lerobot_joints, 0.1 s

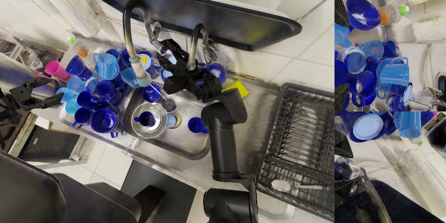R joints -22 -17 26 -87 25 -24 34, 533 71 361, 45 89 -12, 56 -18 81, 41. L joints 45 15 60 -138 22 40 -58, 275 441 321, 77 -31 -56, -36 -93 1, 95. Camera 217 -174 866, 18 24 -95, 37 -92 -16
{"right_j1.pos": -22.3, "right_j2.pos": -16.7, "right_j3.pos": 26.1, "right_j4.pos": -87.5, "right_j5.pos": 24.8, "right_j6.pos": -23.7, "right_j7.pos": 33.7, "right_grip.pos": 43, "left_j1.pos": 45.2, "left_j2.pos": 15.3, "left_j3.pos": 59.9, "left_j4.pos": -138.0, "left_j5.pos": 21.7, "left_j6.pos": 39.9, "left_j7.pos": -58.4, "left_grip.pos": 100}

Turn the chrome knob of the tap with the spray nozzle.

{"right_j1.pos": -25.2, "right_j2.pos": -19.1, "right_j3.pos": 27.6, "right_j4.pos": -85.2, "right_j5.pos": 36.8, "right_j6.pos": -32.0, "right_j7.pos": 25.1, "right_grip.pos": 36, "left_j1.pos": 45.2, "left_j2.pos": 15.3, "left_j3.pos": 59.9, "left_j4.pos": -138.0, "left_j5.pos": 21.7, "left_j6.pos": 39.9, "left_j7.pos": -58.4, "left_grip.pos": 100}
